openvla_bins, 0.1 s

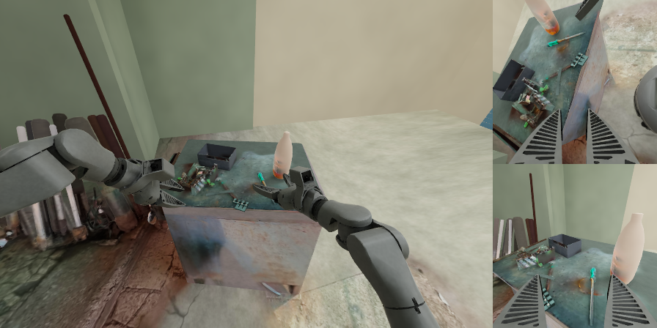R 87 64 725, -43 -21 88, 89 -26 38, 119. L -219 108 655, 33 39 86, 24 85 -47, 44. Base. Camera 622, 0 -81 -59

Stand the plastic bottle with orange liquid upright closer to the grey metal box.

128 128 128 128 128 128 253 128 128 128 128 128 128 95 132 130 127
